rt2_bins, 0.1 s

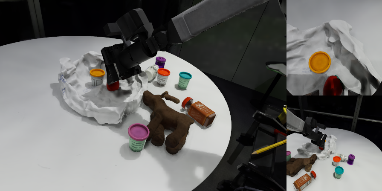R 563 100 51, 76 -9 -65, -12 -99 0, 58. Camera 201 482 360, 45 -69 -56, -78 -61 14

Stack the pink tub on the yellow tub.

0 118 131 134 128 125 135 0
